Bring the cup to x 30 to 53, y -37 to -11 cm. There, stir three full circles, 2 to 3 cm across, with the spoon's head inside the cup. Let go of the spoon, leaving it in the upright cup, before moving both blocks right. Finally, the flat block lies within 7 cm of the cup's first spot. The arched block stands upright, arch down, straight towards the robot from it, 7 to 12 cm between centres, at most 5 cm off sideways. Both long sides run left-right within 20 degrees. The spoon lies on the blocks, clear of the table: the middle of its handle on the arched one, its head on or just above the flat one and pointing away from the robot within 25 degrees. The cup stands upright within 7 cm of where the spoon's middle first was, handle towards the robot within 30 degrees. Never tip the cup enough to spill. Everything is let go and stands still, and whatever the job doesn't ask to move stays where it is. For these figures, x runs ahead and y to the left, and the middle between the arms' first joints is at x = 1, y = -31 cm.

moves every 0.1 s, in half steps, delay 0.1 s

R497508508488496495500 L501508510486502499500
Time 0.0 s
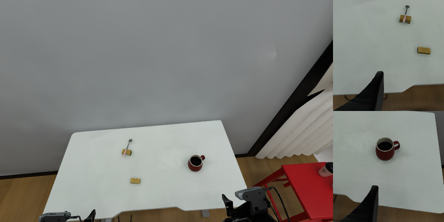C549 R566676296480566573597505522100 L418680282499565576600498503100

R493516515475490490500 L503514518474504500500
R490528527459482483500 L503524532458506499493
R485530535452476476500 L503528544452508500493
R484534545450470472500 L505532559450510500490
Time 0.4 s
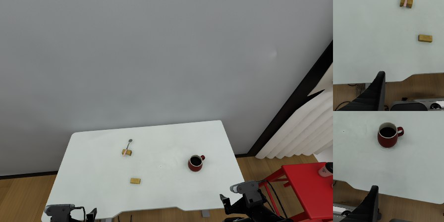C549 R565681298480579558596504528100 L419684285501578563600498502095

R484538553450466472500 L507538567450510500493
R481544561452456472500 L508546581456512501489
R477546566456448474500 L509552591462514501492
R472556574462438475500 L509564609472514500485
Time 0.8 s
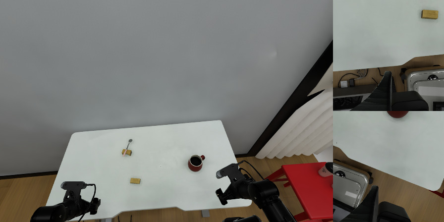C549 R563689306487596526589499546100 L419692295503593536600498497082

R469562582466428477500 L512572621482516501489
R467570590473418482500 L515578636494516500483
R466576598479410486500 L517582644504516500487
R466580602489404489500 L516588648510514501482
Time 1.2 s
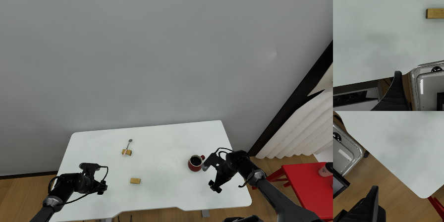C549 R558700318494600500564504577100 L420705314504598522599498489060

R464582603494400494500 L516586652516512501488
R463584607500400496500 L516586652518510501485
R461586611504400498500 L516584652520510502490
R459592617508400499500 L516584650516508499495
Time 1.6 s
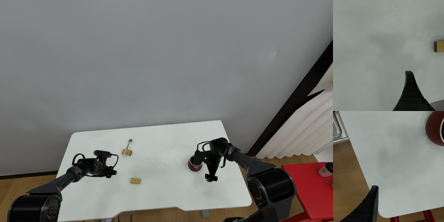C549 R552714334499600492516508598100 L422721338505596527598500482039

R456596623510402501500 L516584650510506499500
R459590615512416501500 L517580642508502499500
R464584605512430501500 L516578634508500499500
R477552566508458499500 L513554595506500498500
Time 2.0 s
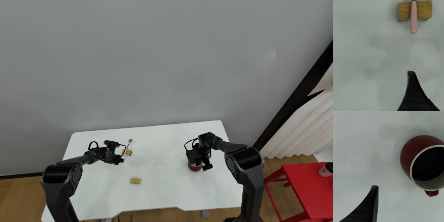C549 R546731353500600497466503594100 L424736361506595531598501478036

R487524533504478498500 L509534561
R495506512502492498500 L508514531
R497500508 L507504515
R498500506 L506500504
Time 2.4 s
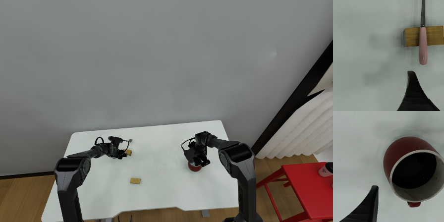C549 R544735359500600499455501589100 L425742371506594533598502478036

R498500506 L504500502
R498500504 L504500502
L504500502
hold
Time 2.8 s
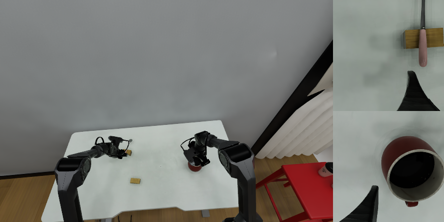C549 R543735360501600500454501589100 L425742372506594534598502478036

hold
hold
hold
R494528498502498502500 L505524510502500500500
R490556497506498502500 L512550521
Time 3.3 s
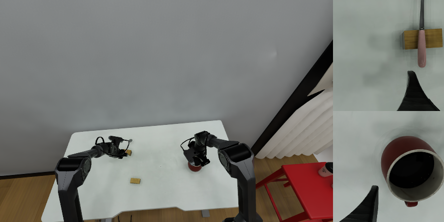C549 R543736360501600500453501588100 L426743372506594533598501478036

R490580497504500502500 L512560527
R494592494498502500500 L510558529502500500500
R501576492494502500500 L504538524
R503556492 L500522520
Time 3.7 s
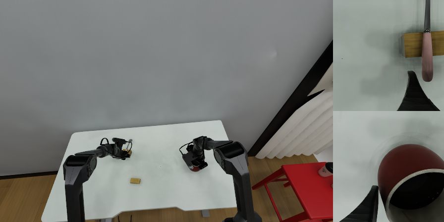C549 R542748359500600500452500588100 L428753374506595531598501478036

R500526502 L501508514
R500510506 L499500512
R500502506 L499498510
R500500504 L499498510
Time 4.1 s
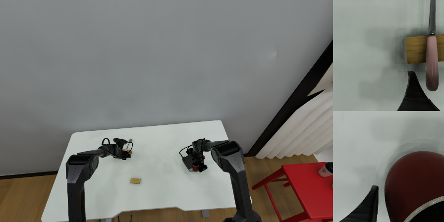C549 R542753358501600498452502588100 L428755375506595531597501478036

L499498510504500500476
L499498508504500500476
R500502502500502500485 L500498506504500500476
R500502502500502500485 L500500504502500500487
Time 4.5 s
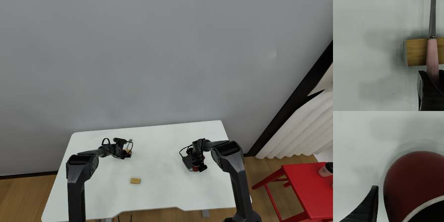C549 R542753358501600499452501588096 L428755376506594532598501478013

R500502500500502500485 L500500502502500500489
R500502500500502500487 L500500500500500500489
R500502500500502500487 L500500500500500500489
R500502500500500500487
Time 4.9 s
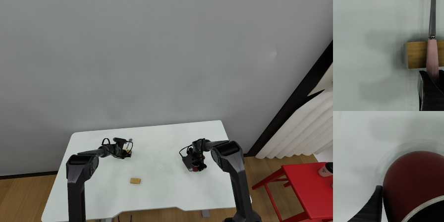C549 R542753359501600499452501588091 L428755377506594533598501478012

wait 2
R496480502500506500490
R492458503502510500490
R460450499502526500490
R428442496502536502490
R396444500504550502490
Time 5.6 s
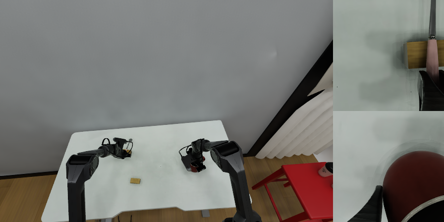C549 R540753357501600497461504592091 L428755377506594533598501478012

R377446506508558505490
R373452508508566505490
R375460502506568504490
R380464499504570504490
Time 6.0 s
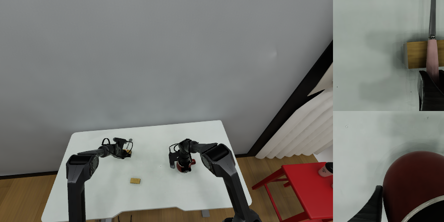C549 R521749356501600498493502600091 L428755377506594533598501478012

R380464497504570504490
R378462498504566504490
R376460500504562504490
R397474504504550504490
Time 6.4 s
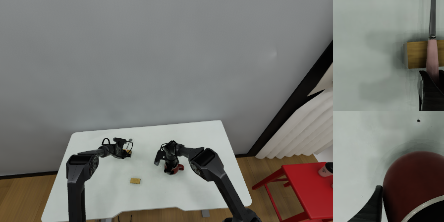C549 R503750353501600497532502595091 L428755377506594533598501478012

R421488506506540504490
R453496508506524504490
R473496512504514504490
R485494511504504504490
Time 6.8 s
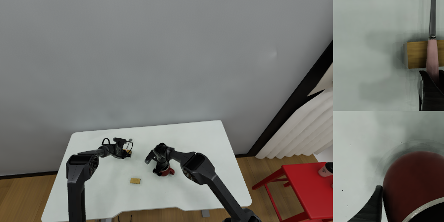C549 R492753352501600498552502586091 L428755377506594533598501478012

R491496509
R494498506 L500486500
R494498506 L500472500
R496500506 L500452498500490494490
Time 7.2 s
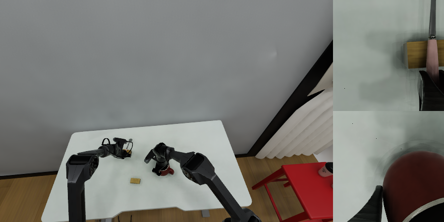C549 R491753353501600498553501585091 L428755376506594533598501478012

R496502504502500502490 L502434498503482490490
R496500504502500502514 L519398493502460476490
R496498504502500502509 L533372489499442464490
R496468504502500502507 L558362478494430449490
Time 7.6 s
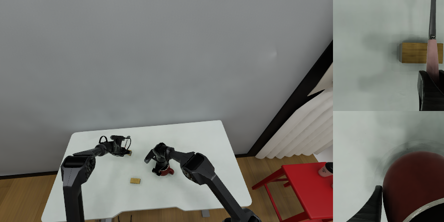C549 R491754353500600498553501585095 L429744376508593535599494491012

R498436502 L576366472488426443490
R500400500 L591384465479426438490
R502376498502496502500 L599396460473428436490
R522370476502492506500 L604406458465434433490
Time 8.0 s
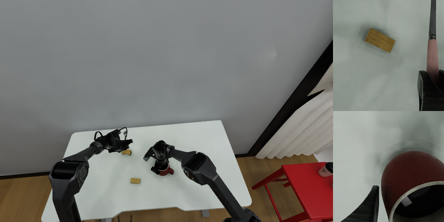C549 R490745354499600500553501585098 L441723373521591535589467533012

R544370455501488510500 L607410460463436433490
R568376429501484514500 L613414461455440434490
R581380420501482516500 L618414459451444434490
R585382418508482521500 L626424456443452437490
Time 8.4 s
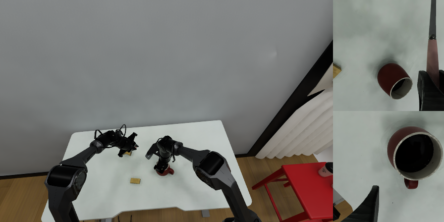C549 R497725346494600500549503587098 L459710367541587527554453570012

R585380416512482525500 L634434450437458439490
R578392424518486525500 L647456447428466446490
R570402431520488524500 L655480444422472450490
R544440455515492515500 L645504445427482462490
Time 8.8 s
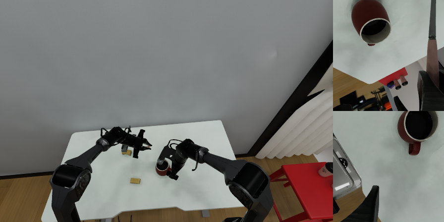C549 R510706333481598505542503591098 L480701361562578511521470593012

R522470478507494509500 L628514450434490471490
R509490493 L581508468459496483490
R506496496 L537498483479498490490
R506496496 L510492495492500493490
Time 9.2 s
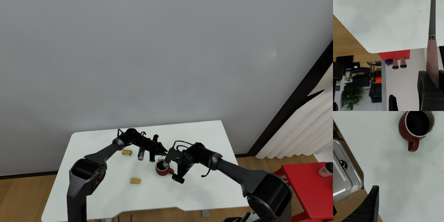C549 R514700329476597509540502592098 L499705354572569492512499599012

R506496496 L504488500
R504496496 L502490500
L502492500
L500494500
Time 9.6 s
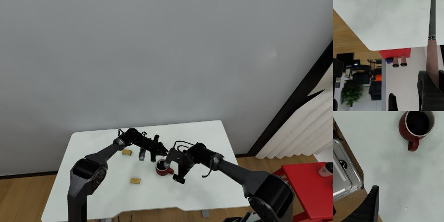C549 R514700329475597509539501592098 L500704354573568491511500599012

hold
hold
hold
hold
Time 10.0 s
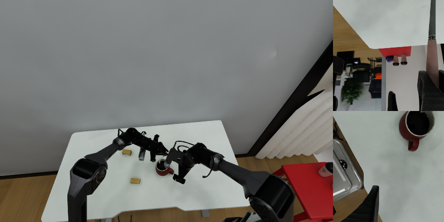C549 R514700329475597509538501592098 L500704354574567491511501599012

hold
L506526498506500498490
L512552497512500495490
L510582497510498497490
L510602495506498500490
L507600489498498506490
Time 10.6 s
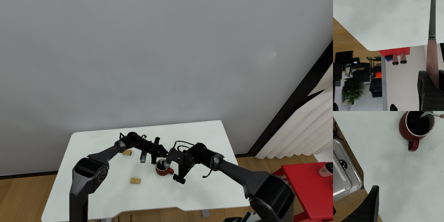C549 R514700329475597509538501592098 L501712353576565493512496599012

L503592484491500507490
L511558485492500505490
L521530488496500504490
L524508502
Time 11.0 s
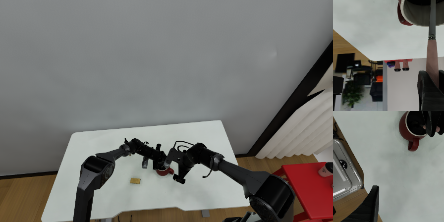C549 R514700329475597509538501592098 L502725351574567490512501599012

L523500518
L506500527
L492504527
L477506516
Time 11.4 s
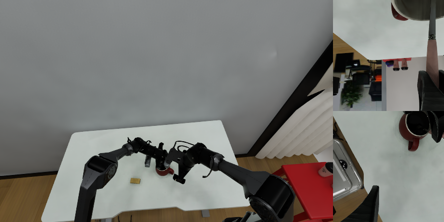C549 R514700329475597509538501592098 L505725354575566491512500599012

L467506509
L466504497
L467504485
L478504472
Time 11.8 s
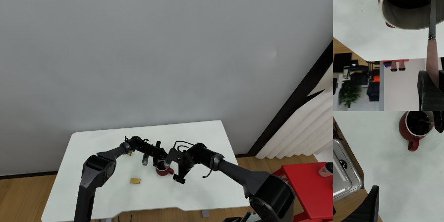C549 R514700329475597509538501592098 L501725356574566492510501599012

L491500465
L507496468
L518494475
L529494486
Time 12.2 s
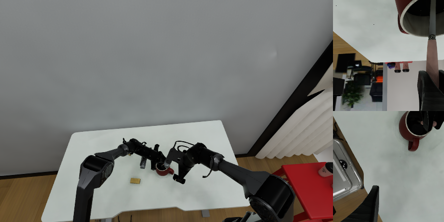C549 R514700329475597509538501592098 L499726351574567489512502599012

L535494495
L529494508
L525494520
L510498527
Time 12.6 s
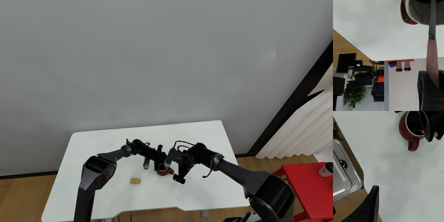C549 R514700329475597509538501592098 L504725351574566490513501599012

L496504526
L480506519
L469506512
L466506499
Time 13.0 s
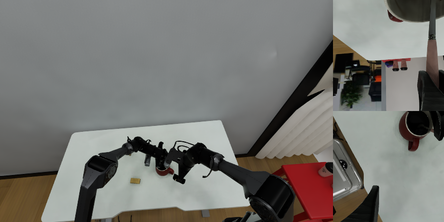C549 R514700329475597509539501592098 L504725355574566491512500599012

L467506491
L476506478
L485500467
L501496468
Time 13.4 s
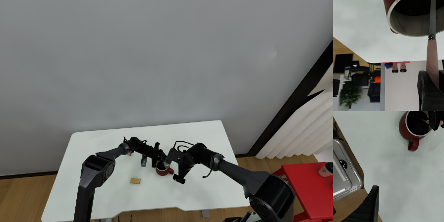C549 R514700329475597509539501592098 L499726354574567491511502599012

L514494473
L525494482
L533494489
L530494502
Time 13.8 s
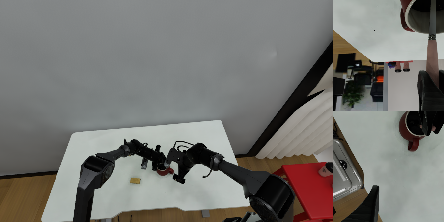C549 R514700329475597509539501592098 L501726350574567489513502599012

L527494516
L514496527
L502502528
L486506521
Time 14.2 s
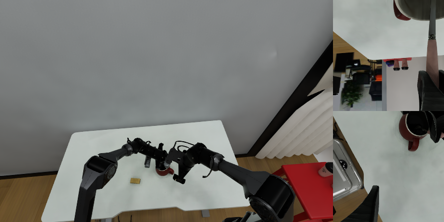C549 R514700329475597509539501592098 L505724353575566491512500599012

L473506516
L468504503
L464504495
L471506482
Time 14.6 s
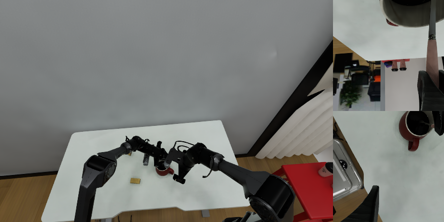C549 R514700329475597509539501592098 L502725356574566492511501599012

L480502468
L497498466
L508494471
L522494480
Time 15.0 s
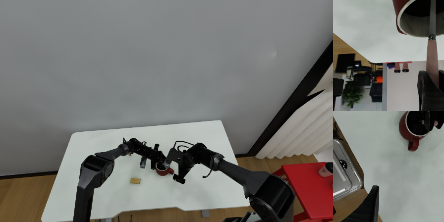C549 R514700329475597509539501592098 L499726352574567490512502599012

L531494486
L532494501
L529494510
L518496524
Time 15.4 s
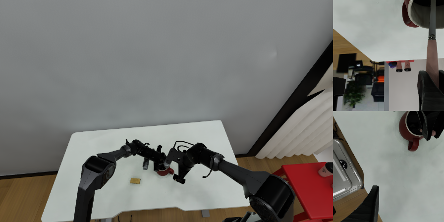C549 R514700329475597509539501592098 L503725350574566490513501599012

L506502529
L497514518499500512490
L491520507499500518490
L494534494501500532490
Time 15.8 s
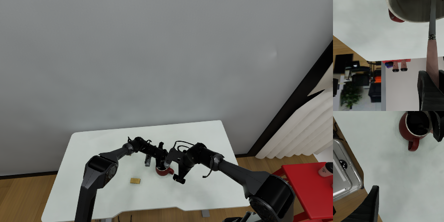C549 R514700329475597509539501592098 L505725354573568491512500599012

L501546482505500544490
L505538486505500535490
L502522494504498520490
L498510504505498508490
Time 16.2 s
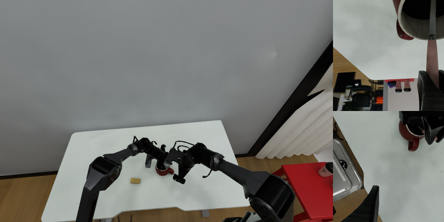C549 R514700329475597509539501592098 L505730352560579490512503599012

L495506508506498504490
L498504506
L498504504
hold
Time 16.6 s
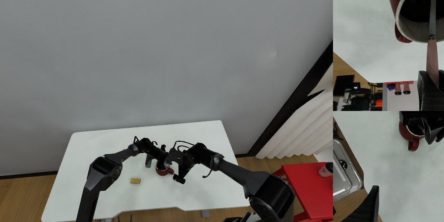C549 R514700329475597509539501592098 L505731352559580492512501599012

hold
hold
hold
hold
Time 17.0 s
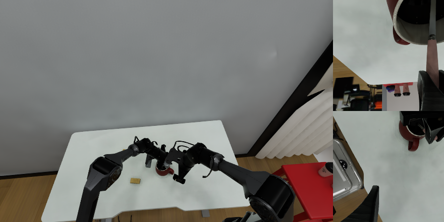C549 R514700329475597509539501592098 L505732353558581493512500599012

hold
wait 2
L500496500500500500524
L500496500500500500524
L484474503502500500519
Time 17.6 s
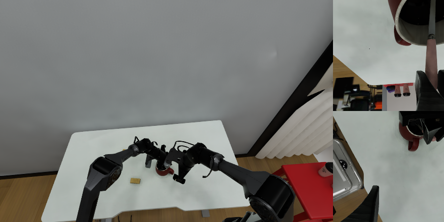C549 R514700329475597509539501592098 L505732352558581493512501599025

L468454503
L441452513516510505508
L420462522529518510508
L391496534544536522514
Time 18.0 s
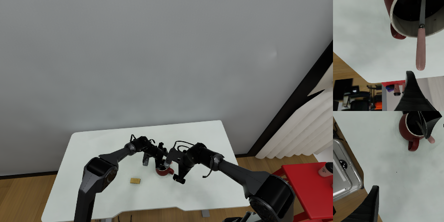C549 R514700329475597509539501592098 L500725353557582496514496599041

L374522544556550532511
R488510501498498498500 L372538550561560539513
R474520504496494496500 L374540552561566541509
R437546507492488493487 L382538549557570543512
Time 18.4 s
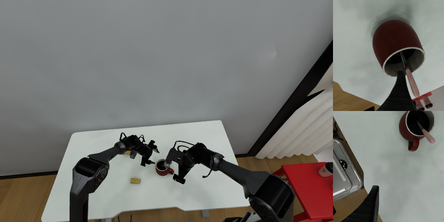C549 R514700329476597508538502592098 L481727359543590506542474587059

R407566513491480491487 L386536547553572544509
R380584515493478491480 L388534547549576546512
R368590516495478492486 L388532547545578546509
R362594515496478496481 L384534549540578547509
